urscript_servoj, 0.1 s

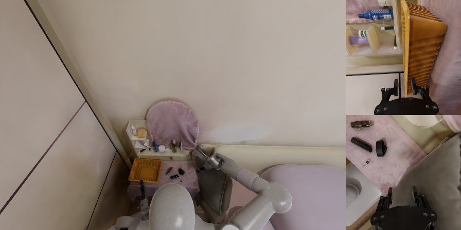R joints 103 54 -122 -102 88 45 7, 452 -181 165, 24 29 -93, 76 -65 0, 43. L joints 7 43 60 -92 9 49 70, 356 295 67, 95 30 0, 0 0 -100, 30. Camera -48 -10 1288, 70 5 -71, 4 -100 -3
servoj([1.8051, 0.9447, -2.1320, -1.7756, 1.5347, 0.7821, 0.1155]) # right
rq_move(100) # right
servoj([0.1173, 0.7430, 1.0507, -1.6088, 0.1562, 0.8488, 1.2190]) # left
rq_move(147) # left

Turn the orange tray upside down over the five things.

rq_move(97) # right
servoj([0.1397, 0.7254, 0.9917, -1.5981, 0.2081, 0.8395, 1.1634]) # left
rq_move(145) # left
